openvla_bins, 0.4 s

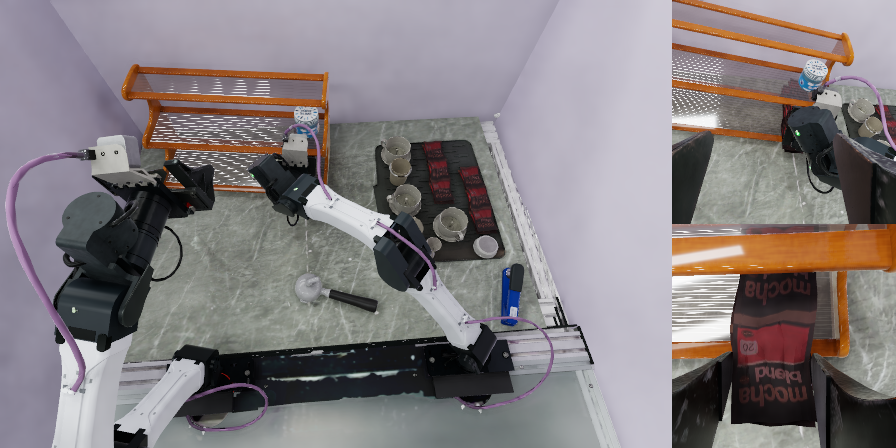R -104 -124 1004, 6 -53 85, 100 9 -2, 57. L -253 -86 621, 8 -85 52, 97 -5 -24, 88. Camera 957, 0 -45 -89

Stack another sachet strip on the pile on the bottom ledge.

128 128 137 128 127 128 113 128 128 128 128 128 128 255
